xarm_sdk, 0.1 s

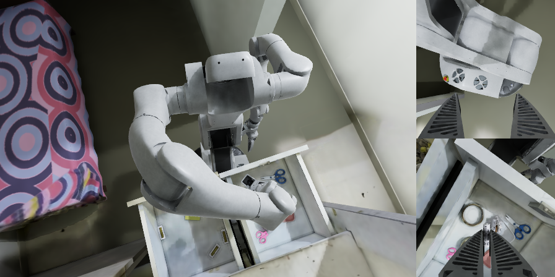R 90 109 165, 2 10 -99, -67 74 6, 12. L -214 184 -268, 37 -15 -92, -90 -31 -31, 119. Base. Camera 20 -102 1055, -23 3 -97, 14 99 0
right.set_servo_cartesian([90.2, 108.7, 165.3, 176.6, 5.0, -138.0])
right.set_gripper_position(86)
left.set_servo_cartesian([-214.0, 184.4, -268.3, -161.1, -14.2, -76.0])
left.set_gripper_position(840)
base.move(0.0, 0.0, 0.0)

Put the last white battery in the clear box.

right.set_servo_cartesian([90.4, 121.1, 161.3, 176.5, 5.0, -139.4])
right.set_gripper_position(0)
left.set_servo_cartesian([-214.3, 184.5, -268.3, -161.1, -14.2, -76.1])
base.move(-0.1, -0.1, 0.0)
